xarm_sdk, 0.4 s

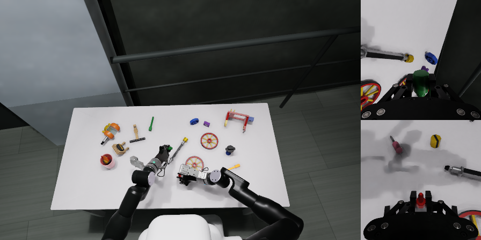R 351 -15 50, 27 71 -65, 94 -35 2, 13. L 474 40 134, 71 -39 -59, 66 10 74, 20. Camera 50 -2 1277, 46 -3 -89, -6 -100 0
right.set_servo_cartesian([350.9, -14.5, 50.2, 178.6, -49.2, 70.8])
right.set_gripper_position(165)
left.set_servo_cartesian([474.2, 40.4, 134.5, 128.3, 19.2, 75.8])
left.set_gripper_position(259)

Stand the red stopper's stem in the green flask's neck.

right.set_servo_cartesian([374.7, -71.3, 55.3, 176.3, -31.9, 76.1])
right.set_gripper_position(0)
left.set_gripper_position(51)
